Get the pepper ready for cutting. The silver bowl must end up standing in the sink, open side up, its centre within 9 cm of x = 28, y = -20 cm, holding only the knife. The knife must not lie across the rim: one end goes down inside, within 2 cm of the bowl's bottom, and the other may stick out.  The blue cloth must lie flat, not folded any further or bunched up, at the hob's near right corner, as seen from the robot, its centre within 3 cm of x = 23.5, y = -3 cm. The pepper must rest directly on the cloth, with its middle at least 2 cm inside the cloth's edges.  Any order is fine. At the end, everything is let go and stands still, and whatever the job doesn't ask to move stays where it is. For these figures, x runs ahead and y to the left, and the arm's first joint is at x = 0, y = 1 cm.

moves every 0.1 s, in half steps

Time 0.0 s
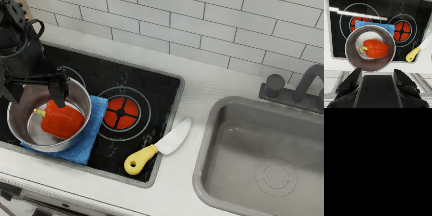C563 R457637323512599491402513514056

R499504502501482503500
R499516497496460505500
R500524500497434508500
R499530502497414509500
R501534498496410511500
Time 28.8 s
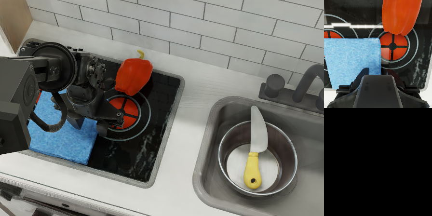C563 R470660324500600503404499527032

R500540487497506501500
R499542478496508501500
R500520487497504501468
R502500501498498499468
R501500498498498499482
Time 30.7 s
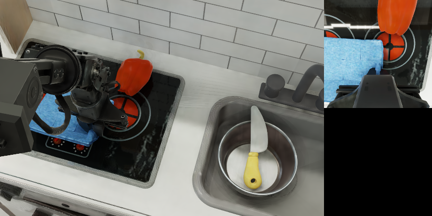C563 R472660323500600504404499528009

R578502467
R599502457
R597508456
R587516460
R558526473
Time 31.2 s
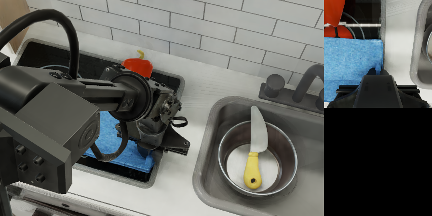C563 R492662314500600502404500528009

R538530481503502499492
R517514493503500499518
R505498497500502500518
R500498500497500501513
hold
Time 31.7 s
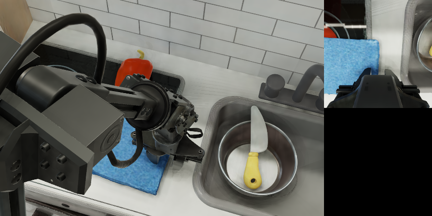C563 R498664313501600503404500528025

hold
hold
hold
R499480504
R496460507500502500500
R484444547503508499531
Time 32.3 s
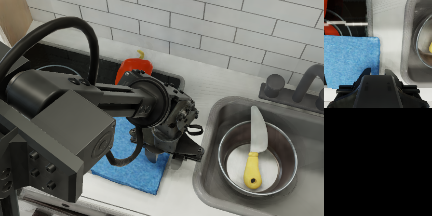C563 R497662312499600501404499529025

R472434585503512497531
R459442611503508497518
R455452616503510497500
R455466609503510497500
R457482597503508499500
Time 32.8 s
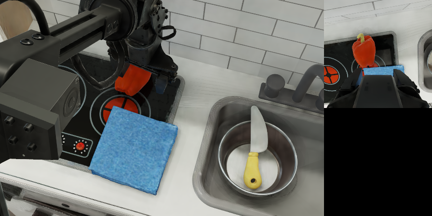C563 R488647339501600504410499543055

R464512564
R470536534502500501500
R488524511
R505502504498500499500
R508492503
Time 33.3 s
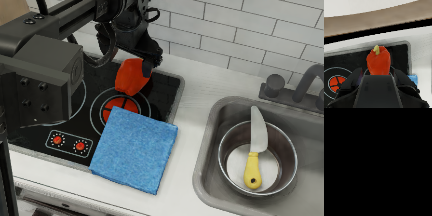C563 R484651345500600503410499543055

R503496503
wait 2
R501512498
R500528500
R501542496
R501546498
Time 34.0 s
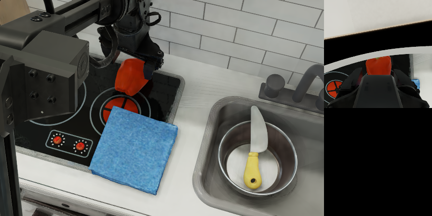C563 R484655346501600503410499544055

R494544492
R487540487499498502500
R496516494499500502460
R506496502500502500460
R503494503500502500460
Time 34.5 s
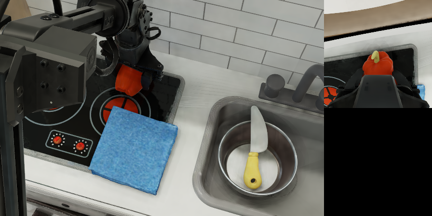C563 R484661345501600503410499544046

R501498503500500500460
R499486502502500501460
R499472502
R503464497502502501490
R507458498503504499490
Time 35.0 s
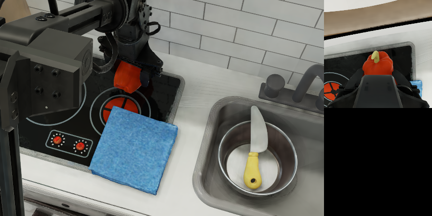C563 R484658344500600502410499544046

R503476503
R498496506502498501490
R499502504
hold
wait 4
R500496475
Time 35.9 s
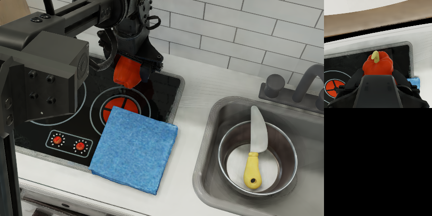C563 R484655344500600502410499544046

R502494450
R501492401
R504486373
R506500382
R504514405
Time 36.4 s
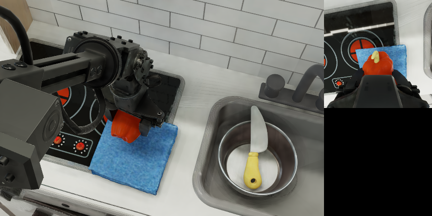C563 R485655321501600502410500543046

R501528439
R499534464499506502490
R501520490499504502514
R500504500497500501511
R499496504500500500509
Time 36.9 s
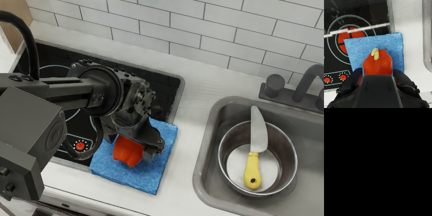C563 R485659316501600503410500544055

hold
hold
hold
R501482498
R501464498
R501438503
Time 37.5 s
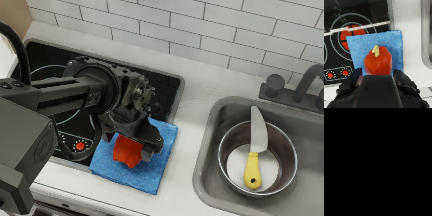C563 R484656315500600501410499544055

R503420505
R507428504505502497500
R509444499504504495500
R504476499501502496500
R501498504500498500500
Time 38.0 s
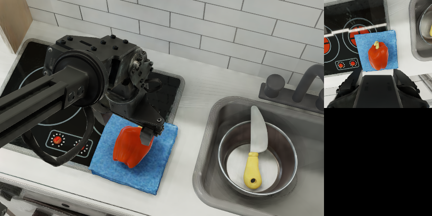C563 R485642315501600503410499544055

R499504502
hold
hold
hold
hold
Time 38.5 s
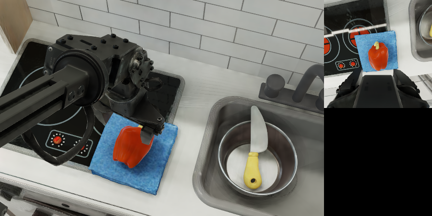C563 R485642316501600503410499544055

hold
hold
hold
hold
hold
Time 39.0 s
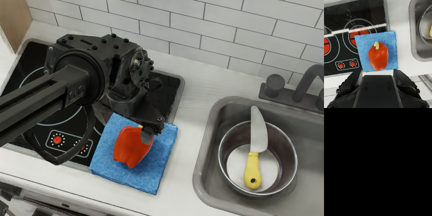C563 R485642316501600503410499544055

hold
hold
hold
hold
hold
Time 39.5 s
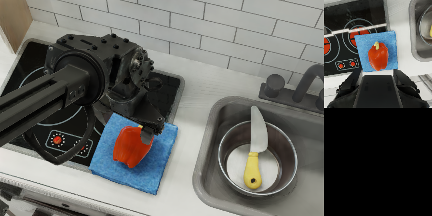C563 R485642316501600503410499544055

done
